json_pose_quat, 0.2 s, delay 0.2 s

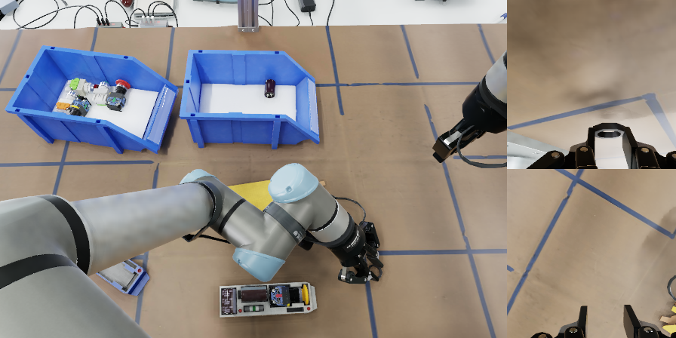R 449 -358 227, -1 0 -100, -50 86 1, 36. L 272 -255 33, -35 -62 -71, 87 -49 0, 29. Camera 152 2 771, 44 -1 -90, -2 -100 0
{"right": {"position": [0.449, -0.358, 0.227], "rotation": [0.003, 0.261, -0.965, -0.003], "gripper": 0.036}, "left": {"position": [0.272, -0.255, 0.033], "rotation": [0.193, 0.797, 0.466, -0.332], "gripper": 0.029}}

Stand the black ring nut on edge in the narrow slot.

{"right": {"rotation": [0.003, 0.261, -0.965, -0.002]}, "left": {"position": [0.273, -0.256, 0.068], "rotation": [0.194, 0.797, 0.466, -0.332], "gripper": 0.014}}
